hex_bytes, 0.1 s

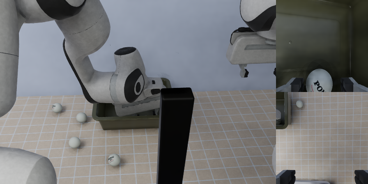R 327 380 584, 0 100 -3, 100 0 6, 78. L 32 661 721, 25 97 1, 97 -25 5, 51. Camera 706, 0 61 79, 100 0 0

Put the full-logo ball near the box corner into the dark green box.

8008008008008008000007CA81F6E882F7F380357E
